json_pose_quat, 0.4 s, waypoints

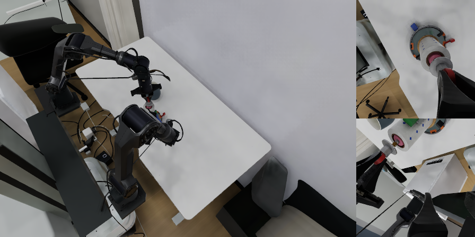R 210 -89 214, -10 83 -55, -65 -48 -59, 50. L 315 20 213, 1 -1 -100, 93 -36 1, 8. Camera -2 -611 1095, 34 43 -84, 78 -62 0
{"right": {"position": [0.210, -0.089, 0.214], "rotation": [0.424, -0.834, 0.286, 0.207], "gripper": 0.050}, "left": {"position": [0.315, 0.020, 0.213], "rotation": [0.006, 0.823, 0.568, 0.001], "gripper": 0.008}}

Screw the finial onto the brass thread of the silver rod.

{"right": {"position": [0.211, -0.089, 0.214], "gripper": 0.051}, "left": {"position": [0.315, 0.022, 0.198], "rotation": [0.001, 0.823, 0.567, 0.000], "gripper": 0.000}}
